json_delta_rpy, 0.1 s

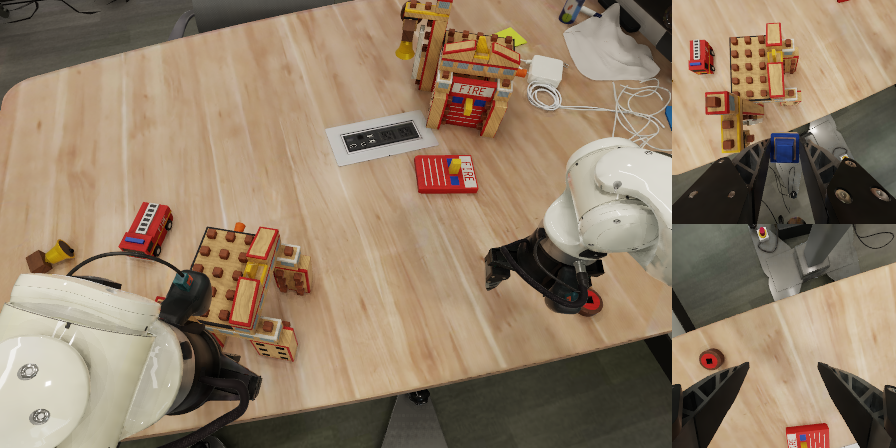R 346 -382 145, 0 0 -100, 35 94 0, 80. L 303 63 263, 21 -11 -97, -47 -88 0, 31. Camera 171 -46 744, 50 -12 -86, -24 -97 0

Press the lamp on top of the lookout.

{"right": {"position": {"x": -2.4, "y": -23.6, "z": -10.0}, "rotation": {"roll": 0.1, "pitch": -0.2, "yaw": 0.8}}, "left": {"position": {"x": 17.2, "y": 13.6, "z": 6.6}, "rotation": {"roll": -0.1, "pitch": 0.8, "yaw": 0.6}, "grip": 0.00}}
